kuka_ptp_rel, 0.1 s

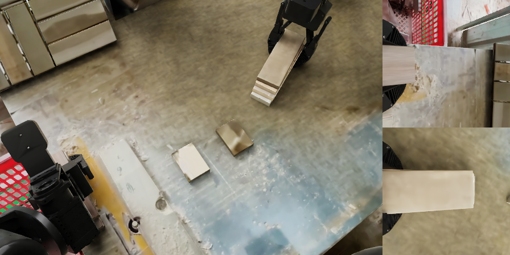R joints 85 -137 -52 -36 -38 -48 79, 502 -380 13, -16 28 -95, 86 51 0, 47. L joints -110 44 -135 -128 131 -18 63, 486 152 15, 64 5 -77, 7 -100 -1, 47. Camera 158 46 670, 40 -21 -89, -47 -88 0

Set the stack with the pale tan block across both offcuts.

R: PTP_REL {A1 -0.08, A2 0.08, A3 0.02, A4 -0.15, A5 0.02, A6 0.00, A7 0.00}
R: GRIP(63.8)
L: GRIP(64.1)
